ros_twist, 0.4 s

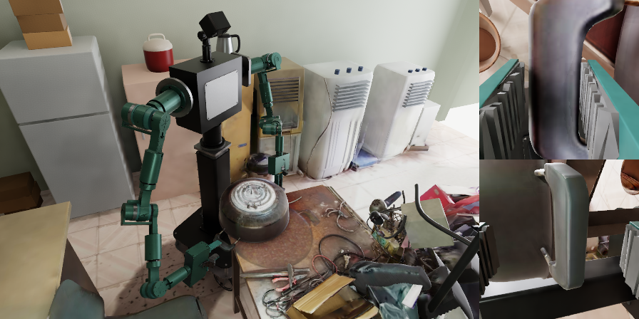R 334 -415 15, 5 96 -26, -1 -26 -97, 63. L 347 93 33, 22 -31 -93, -6 -95 30, 28. Base. Camera 868 -1000 1015, -48 67 -56, 82 58 0

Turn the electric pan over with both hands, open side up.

right_twist: {linear: {x: 0.000, y: 0.005, z: -0.001}, angular: {x: 0.00, y: 0.00, z: 0.00}}
right_gripper: {position: 0.063}
left_twist: {linear: {x: -0.007, y: 0.001, z: -0.015}, angular: {x: -0.01, y: 0.00, z: 0.01}}
left_gripper: {position: 0.000}
cmd_vel: {linear: {x: 0.000, y: 0.000}, angular: {z: 0.000}}
